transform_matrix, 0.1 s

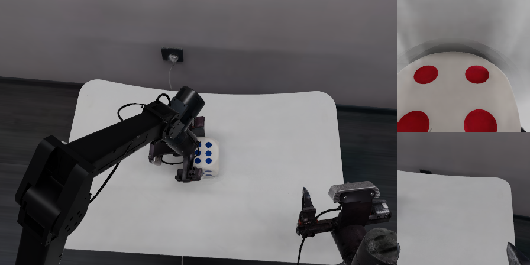R 264 -255 196, 89 16 -43, 18 -98 0, 87. L 371 0 51, 0 -38 -93, 100 0 -1, 86. Camera 80 -4 899, 39 1 -92, 6 -100 1
right matrix: 0.422 0.184 0.888 0.264 0.083 -0.983 0.165 -0.255 0.903 0.005 -0.430 0.196; gripper: 0.087
left matrix: -0.002 1.000 -0.005 0.371 0.925 0.000 -0.379 0.000 -0.379 -0.005 -0.925 0.051; gripper: 0.086

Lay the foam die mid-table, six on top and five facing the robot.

right gripper: 0.088
left matrix: -0.006 1.000 -0.021 0.367 0.926 -0.002 -0.377 0.002 -0.377 -0.022 -0.926 0.057; gripper: 0.088
